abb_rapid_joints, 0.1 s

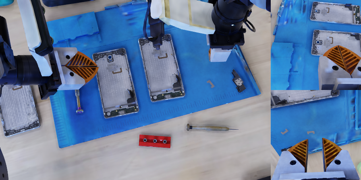R joints 10 101 74 -60 0 -66, 326 -192 65, 5 -1 -100, 97 -23 5, 28. L joints -1 111 65 -39 57 85, 342 84 61, 3 -83 -55, -100 -2 -2, 0. Camera 28 71 771, 32 -9 -94, -27 -96 0
T_ROB_R: MoveAbsJ [10.5,101.3,74.5,-60.1,0.2,-66.1], vmax, fine, tool0;
T_ROB_R: g_MoveTo 27.8;
T_ROB_L: MoveAbsJ [-0.8,111.4,65.5,-38.6,56.5,84.7], vmax, fine, tool0;
T_ROB_L: g_MoveTo 0.0;

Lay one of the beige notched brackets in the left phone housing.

T_ROB_R: MoveAbsJ [10.7,102.5,74.2,-61.9,-0.5,-66.8], vmax, fine, tool0;
T_ROB_R: g_MoveTo 27.6;
T_ROB_L: MoveAbsJ [-0.4,112.1,65.4,-40.2,59.5,85.3], vmax, fine, tool0;
